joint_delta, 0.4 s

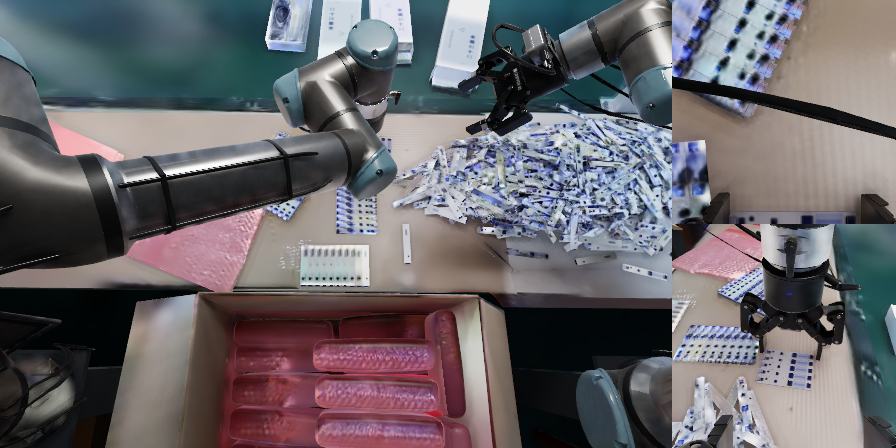R joints 89 -74 113 -124 -45 83, 509 -225 139, -5 71 -70, 100 7 0, 88. L joints 30 -42 71 -119 -90 36, 499 -41 0, 0 0 -100, 100 -10 0, 87. Camera 73 3 745, 33 1 -94, 1 -100 -1

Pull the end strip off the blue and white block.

L500496500505498500483
